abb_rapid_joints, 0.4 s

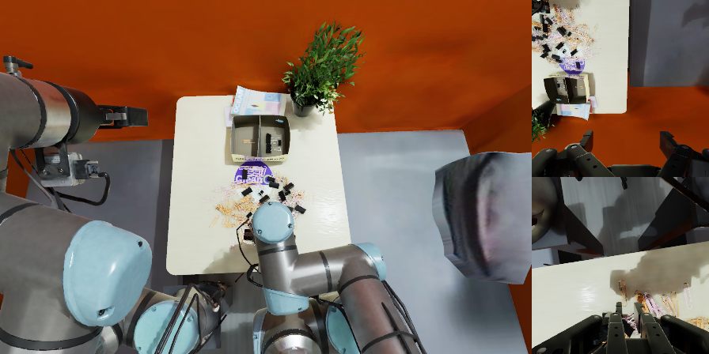R joints 98 -119 154 -124 -90 17, 192 -28 51, -1 0 -100, 15 99 0, 19. L joints 72 -126 112 -102 -82 -15, 372 244 423, 47 -1 -88, 2 100 0, 88. Camera 109 -3 871, 31 -3 -95, -4 -100 2
T_ROB_R: MoveAbsJ [98.4,-119.0,153.8,-124.3,-90.2,17.2], vmax, fine, tool0;
T_ROB_R: g_MoveTo 19.4;
T_ROB_L: MoveAbsJ [71.7,-126.1,111.6,-102.3,-82.3,-15.4], vmax, fine, tool0;
T_ROB_L: g_MoveTo 87.6;

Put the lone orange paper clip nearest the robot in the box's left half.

T_ROB_R: MoveAbsJ [98.3,-120.6,156.7,-125.6,-90.3,11.7], vmax, fine, tool0;
T_ROB_R: g_MoveTo 18.9;
